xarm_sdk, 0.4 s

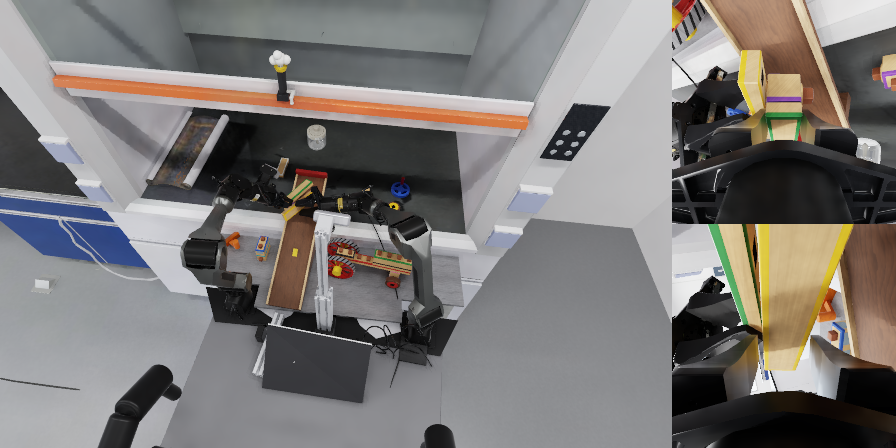R 277 144 117, -8 96 -26, -8 -27 -96, 38. L 285 198 135, 45 -53 -72, 52 81 -27, 31. Camera -461 -101 1108, 57 10 -82, 17 -98 1
right.set_servo_cartesian([276.5, 144.4, 117.2, -105.2, 5.8, 3.2])
right.set_gripper_position(374)
left.set_servo_cartesian([285.4, 198.3, 135.3, -159.8, 39.7, 160.3])
left.set_gripper_position(309)

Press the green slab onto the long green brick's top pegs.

right.set_servo_cartesian([277.0, 144.6, 117.0, -105.7, 5.7, 2.8])
right.set_gripper_position(535)
left.set_servo_cartesian([284.2, 197.3, 136.1, -159.2, 39.6, 160.5])
left.set_gripper_position(155)
